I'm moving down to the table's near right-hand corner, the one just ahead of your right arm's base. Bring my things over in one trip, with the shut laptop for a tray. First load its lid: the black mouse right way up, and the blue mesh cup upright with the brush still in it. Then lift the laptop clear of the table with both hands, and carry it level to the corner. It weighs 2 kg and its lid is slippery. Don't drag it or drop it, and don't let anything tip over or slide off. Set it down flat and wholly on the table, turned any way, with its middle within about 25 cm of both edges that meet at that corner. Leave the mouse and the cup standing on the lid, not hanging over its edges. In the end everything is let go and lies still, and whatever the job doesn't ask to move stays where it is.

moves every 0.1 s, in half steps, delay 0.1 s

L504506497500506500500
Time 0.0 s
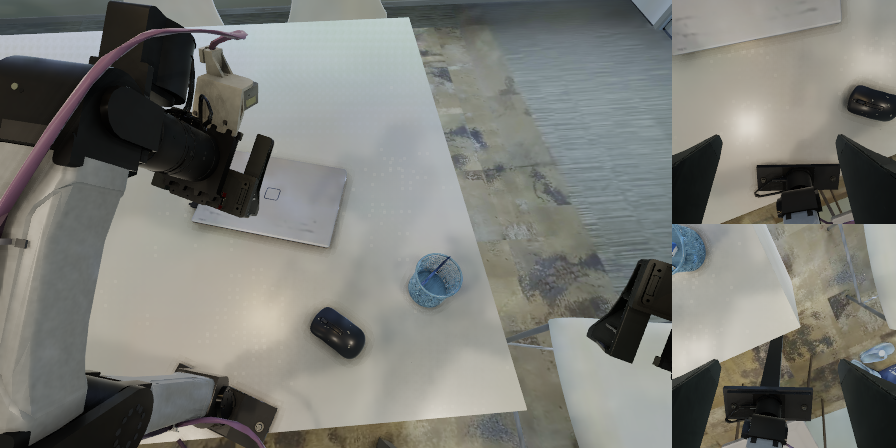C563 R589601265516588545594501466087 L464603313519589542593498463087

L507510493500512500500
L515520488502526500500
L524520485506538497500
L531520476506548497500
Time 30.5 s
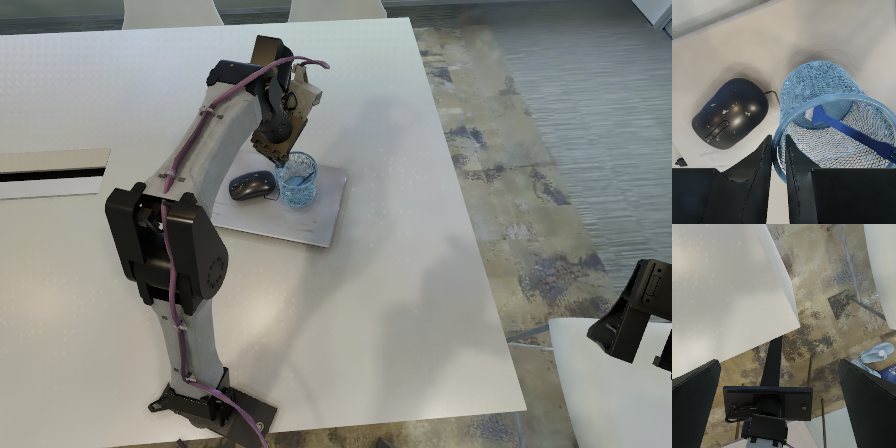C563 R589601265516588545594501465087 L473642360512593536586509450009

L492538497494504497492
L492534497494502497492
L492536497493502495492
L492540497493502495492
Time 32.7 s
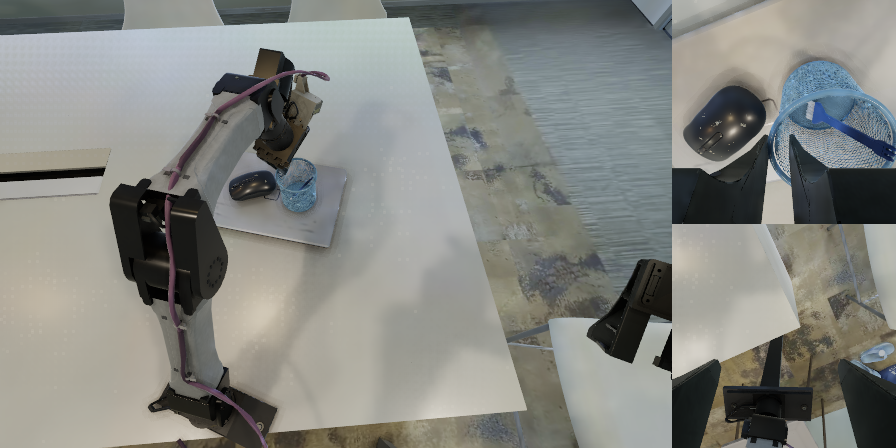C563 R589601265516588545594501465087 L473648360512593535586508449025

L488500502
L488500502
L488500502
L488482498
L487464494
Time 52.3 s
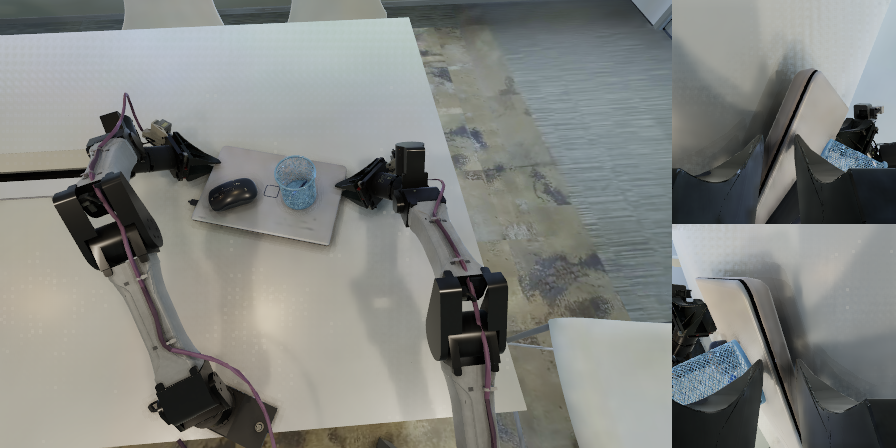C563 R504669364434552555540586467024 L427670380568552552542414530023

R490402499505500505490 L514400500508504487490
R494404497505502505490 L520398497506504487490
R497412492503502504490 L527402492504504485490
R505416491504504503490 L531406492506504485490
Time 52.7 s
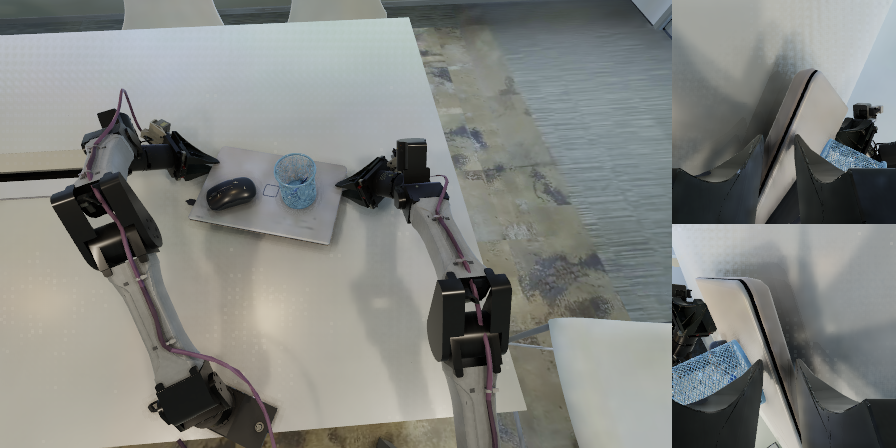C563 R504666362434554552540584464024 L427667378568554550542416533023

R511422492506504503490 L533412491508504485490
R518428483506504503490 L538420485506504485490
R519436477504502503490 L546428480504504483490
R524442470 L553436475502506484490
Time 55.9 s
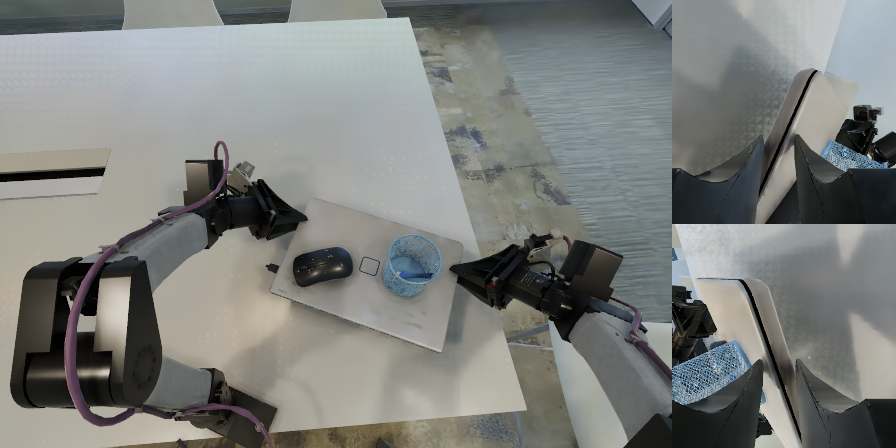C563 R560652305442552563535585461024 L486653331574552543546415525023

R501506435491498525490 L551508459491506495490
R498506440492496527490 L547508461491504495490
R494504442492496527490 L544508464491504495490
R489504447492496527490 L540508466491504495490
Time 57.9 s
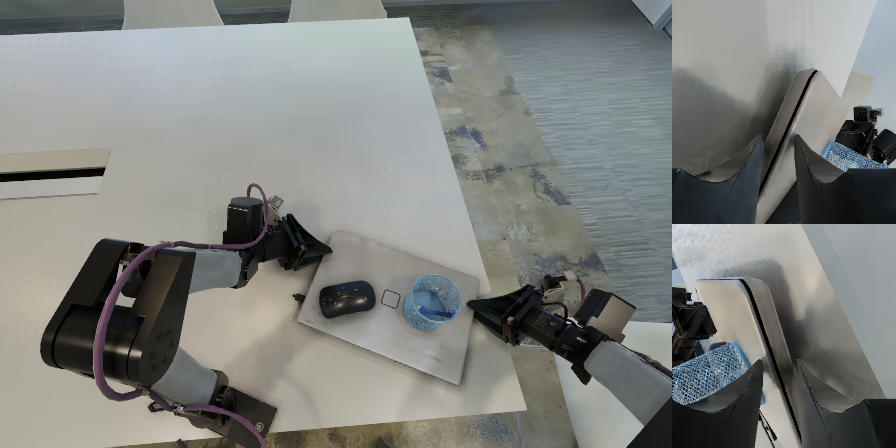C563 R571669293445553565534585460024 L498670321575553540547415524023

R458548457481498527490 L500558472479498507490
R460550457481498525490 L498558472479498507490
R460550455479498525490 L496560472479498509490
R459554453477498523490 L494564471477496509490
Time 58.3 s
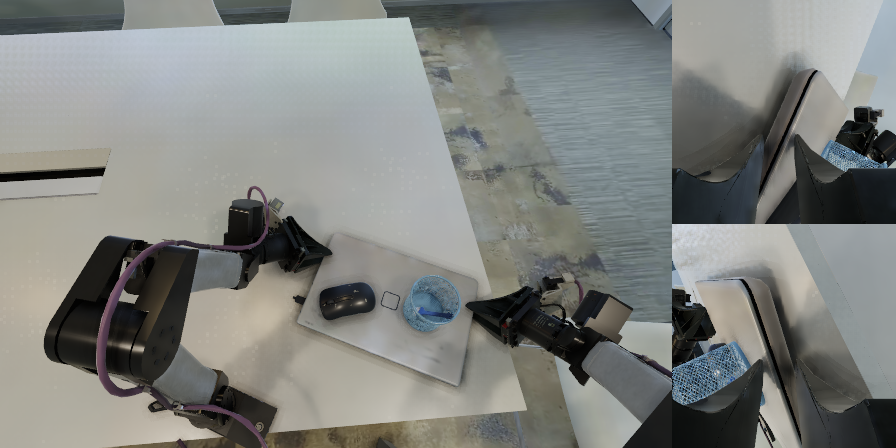C563 R571671293445554564534584459024 L498671320574554540547416525023

R459556453477498523490 L494564471477496509490
R459556453477498523490 L494564471477496509490
R459556453477498523490 L494564471477496509490
R461556453477498523490 L494564471477496509490
R461556453477498523490 L494562471479496509490
R461554453477498521490 L494562471479496509490
R461554453477498521490 L494562471477496509490
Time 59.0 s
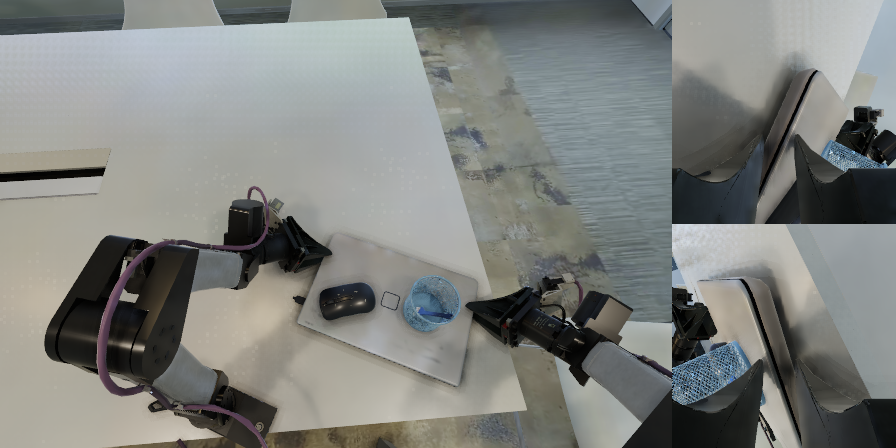C563 R571671293445553565534585459023 L498672320574553540547416525023

R461554453475498522490 L494562471477496509490
R463554452475498522490 L494562471479496509490
R464554454476498519490 L494562471479496509490
R488566457474500505519 L479564477482496515520
R511578458475502493519 L464564485487494520520
R524574452475500493517 L450560491488494518517
R541582446472500486500 L436564492489496524500
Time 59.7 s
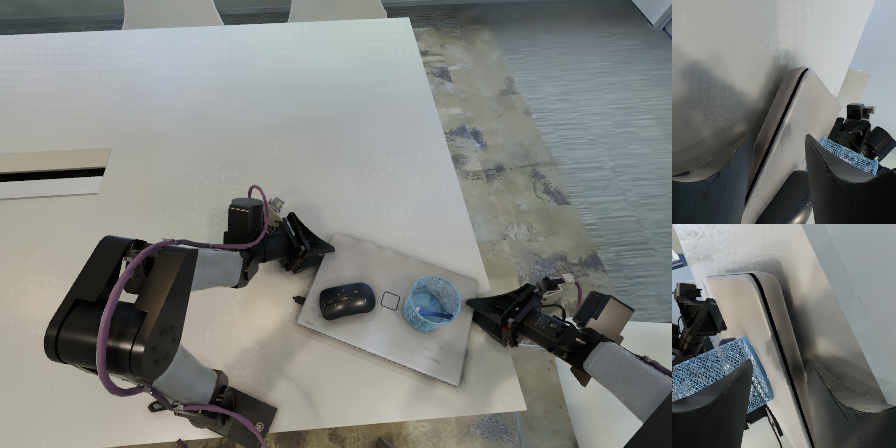C563 R571669292442550564529586459041 L498670320576552539544415527040

R548572453480498485500 L434554503495498523500
R546558464486494484500 L437544513503500522500
R544542466490492487500 L436528523509500521500
R548532467492492489500 L433514529513502518500
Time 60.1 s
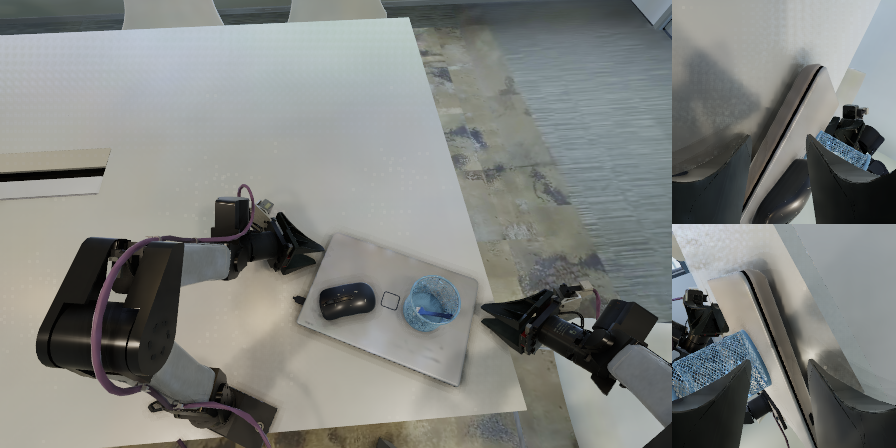C563 R578667289444552564528585456042 L492670320576554536543416534041

R548522467494492489500 L438492531516504514500
R546514470497492490500 L446472532520506511500
R535510475497492490500 L457466528519508509500
R530508480498492488500 L463468525519508509500
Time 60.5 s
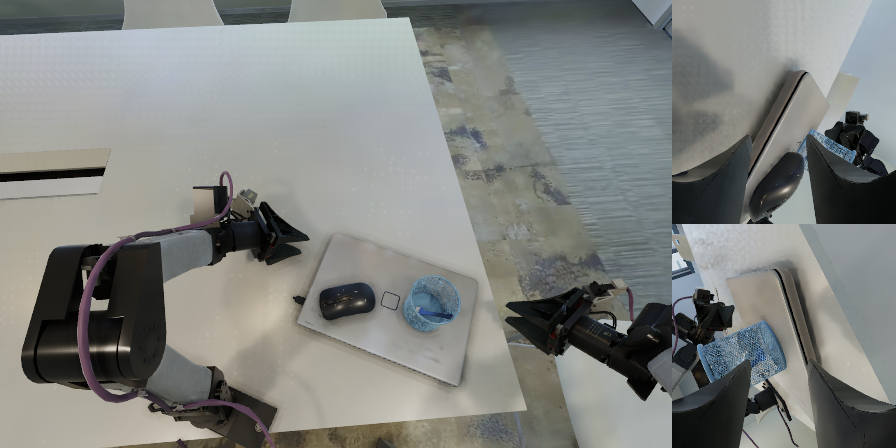C563 R586658288444549567528587459042 L484663324576553538542416534041

R515528480494492489500 L472494516516506512500
R509544479490492489500 L479514509512506515500
R503554475488492489500 L482530504508504515500
R503556475487494490500 L481534507506502515500
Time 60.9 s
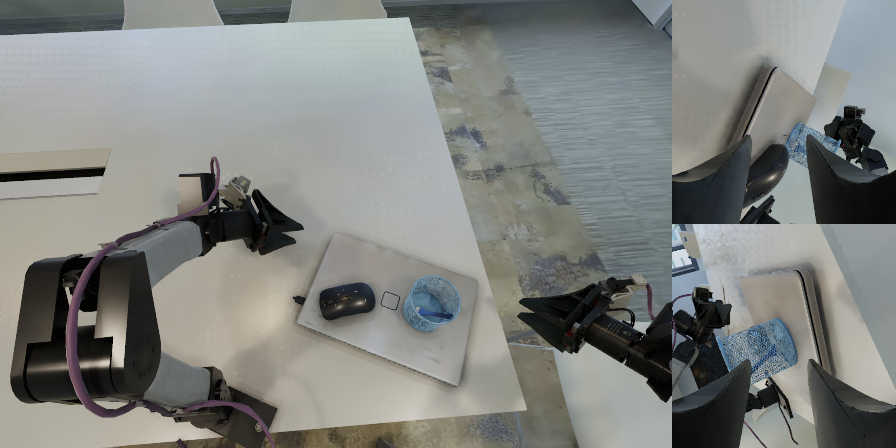C563 R589653289444546569528589464042 L483657326578549539541413528041

R503558475485494490500 L481534509506502515500
R503560475485494490500 L481536509506502515500
R503560475485494490500 L481536509506502515500
R503560475485494490500 L481536509504500516500
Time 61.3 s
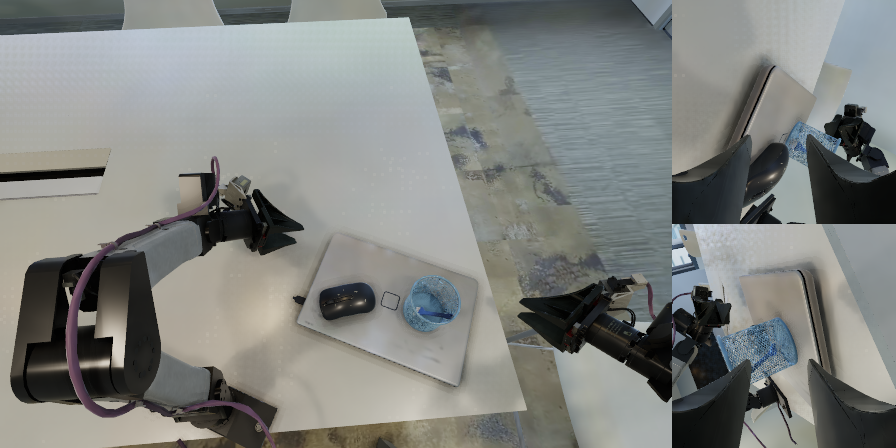C563 R589653289444546569529589464042 L483656326578549539541413528041

R503558475485494492500 L481536509504500516500
R503558475485496492500 L479536509504500516500
R503560477485496490500 L479536509504500516500
R503560475483496492500 L481536509504500516500
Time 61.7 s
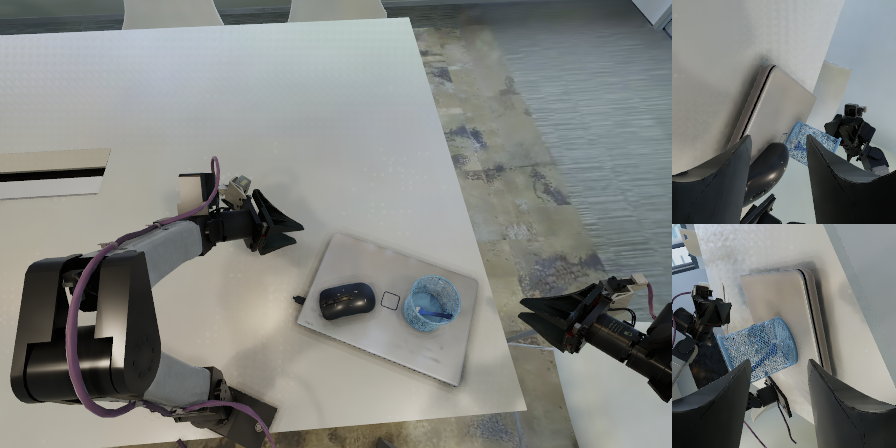C563 R589653289443546569529589465042 L483656326578549539541413528041

R503560475483496492500 L481538509504500516500
R501560476483496492500 L481538507504500516500
R501560476483496492500 L481538507504500516500
R503560475483496492500 L481538507504500516500
R501560476483496492500 L481538507504500516500
R501560476483496492500 L481538507504500516500
R501560476483496492500 L483536506504500516500
R501560476483496492500 L487532506502500512500
R501560476483496492500 L490524503501502508500
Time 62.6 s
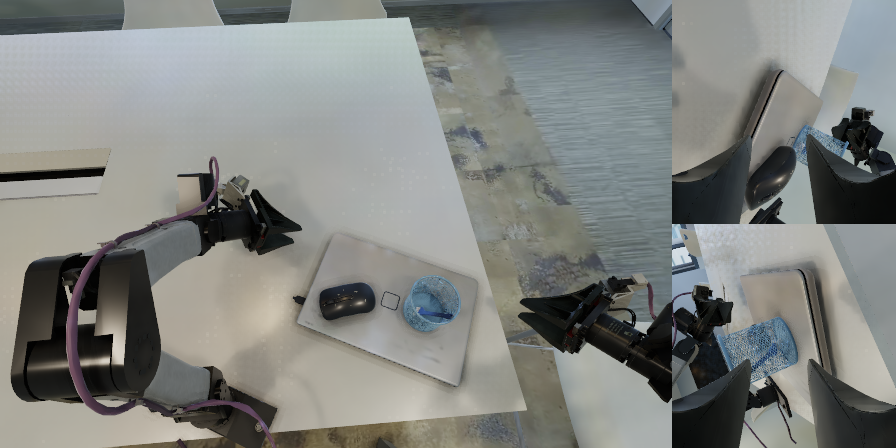C563 R589653289443546569529589465042 L481658327576551540544414526041

R501560476483496492500 L494520503501502506500
R501556478483496494500 L494518503
R498546482485496496500 L496516501
R498538484488498498500 L496514503
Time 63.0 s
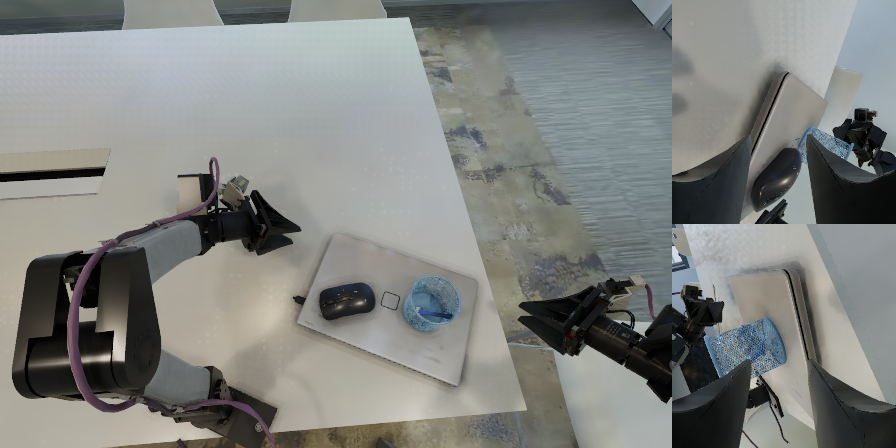C563 R590656288444549567532587463042 L481659327576551540545414525041

R498534486490498497500 L496514503
R496532486490498499500 L496514503
R496532486490498499500 L496514501
R496532488488500500500 L496516501
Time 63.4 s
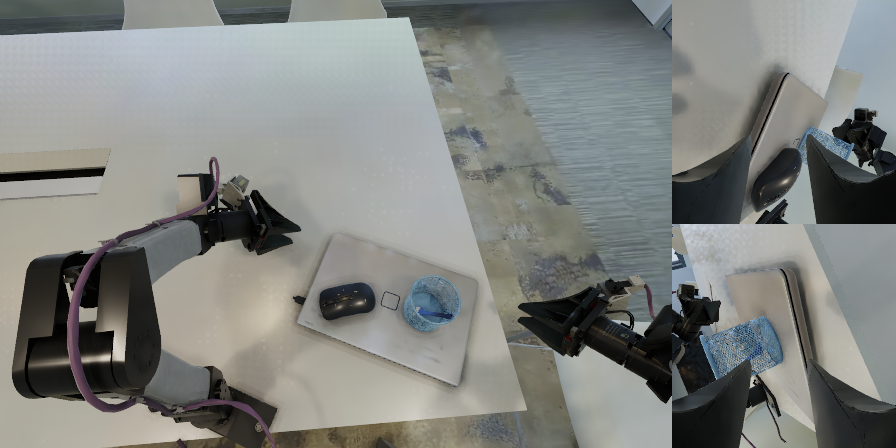C563 R590656287444549567533587464042 L481659327576551540545414525041

R496532488488500500500 L496512501
R496532486488500502500 L498512500
R494532487488500502500 L498510500
R496532486488500502500 L498510500
R494532487488500502500 L498510500
R494532487488500502500 L498510500
R494530487488500502500 L498510500
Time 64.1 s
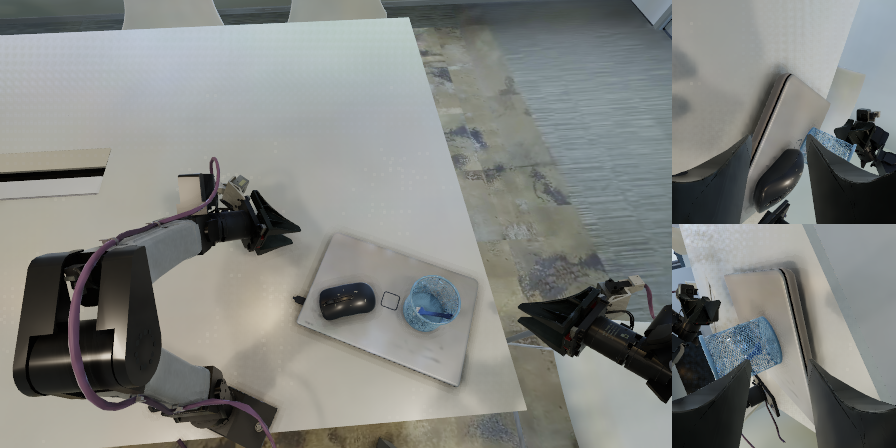C563 R590656287444549567533587464042 L481660327576552540546415525041

R494530487488500502500 L498508500
R494530487488500502500 L498506500
R494530487488500502500
R494532487488500502500
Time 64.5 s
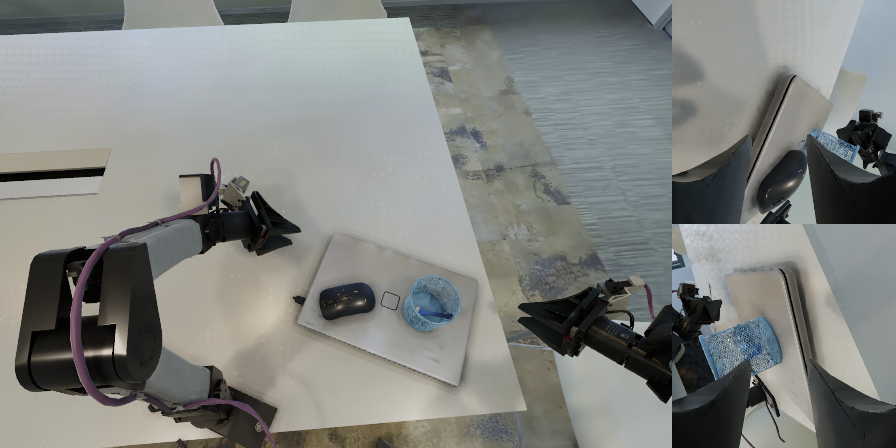C563 R590656287444550567533587463042 L480661327575553539546415525041

R494528489488500502500
R497520490492500501500
R499514494
R497512494
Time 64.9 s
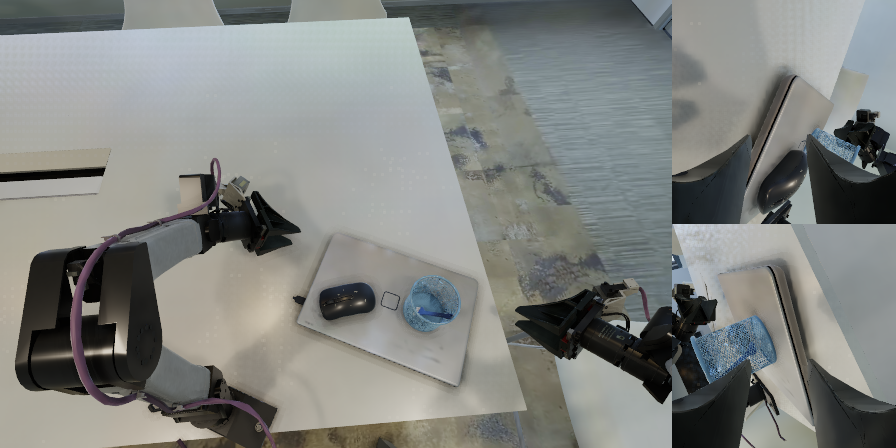C563 R589659286444551565533586461042 L480661327575553539547415525041

R497512494
R497512494
R497512494
R499512494
R499510496
R499508496
R500508498
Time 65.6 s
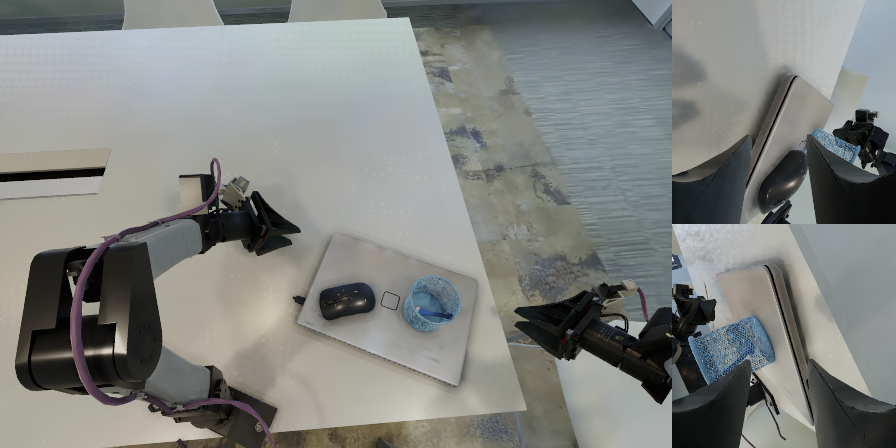C563 R589659286444552565533586460042 L480661327575553539547415525041

R500508498
R500508498
R499508496
R499508496
R500506498
R500504498
R500504498
R500504498
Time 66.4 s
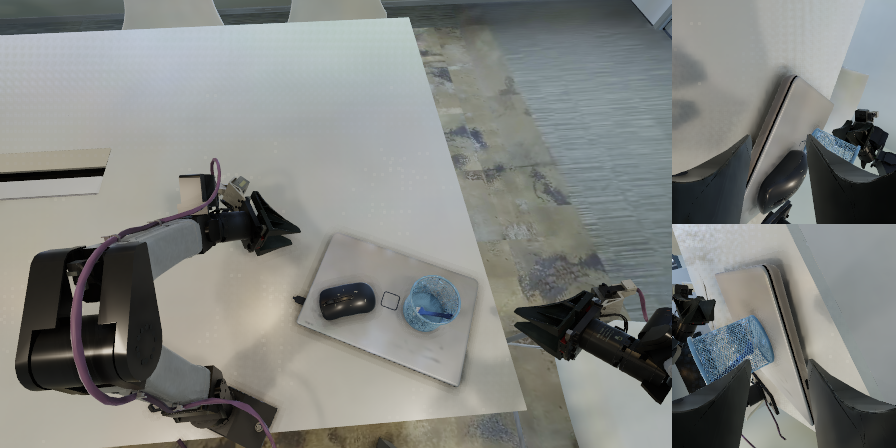C563 R589660286444552565533585460042 L480661327575553539547415525041

R500504498
R500504498
R500504498
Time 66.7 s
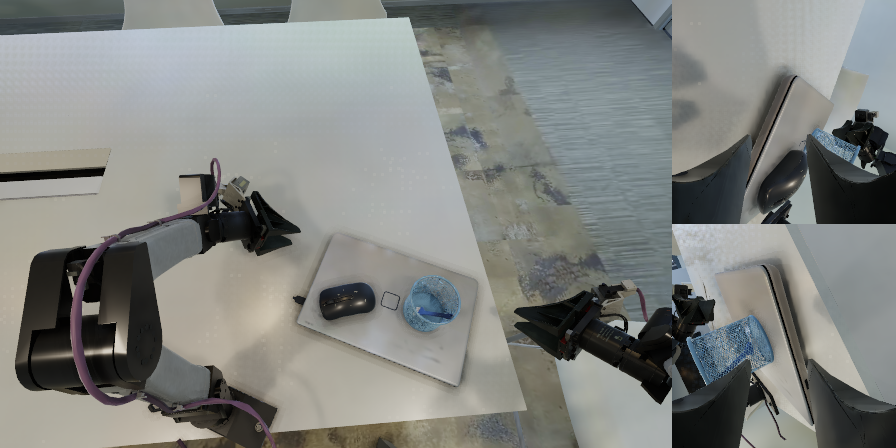C563 R589660286444552564533585459042 L480661327575553539547415525041

done
